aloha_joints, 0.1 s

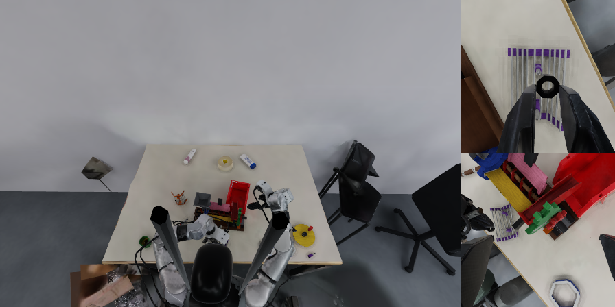R joints -123 -56 87 52 49 63 91, 348 -142 263, 17 60 -78, 68 -64 -35, 82. L joints -86 49 -65 -21 -16 51 -75, 222 24 96, -15 -27 -95, -89 45 1, 19. Camera -49 -47 1061, 65 3 -76, 6 -100 1
[-1.504, 0.860, -1.136, -0.371, -0.285, 0.884, -1.303, 0.23, -2.141, -0.984, 1.522, 0.907, 0.861, 1.102, 1.592, 1.00]

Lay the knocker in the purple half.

[-1.516, 0.813, -1.164, -0.341, -0.271, 0.908, -1.281, 0.00, -2.141, -0.984, 1.522, 0.907, 0.861, 1.102, 1.592, 1.00]
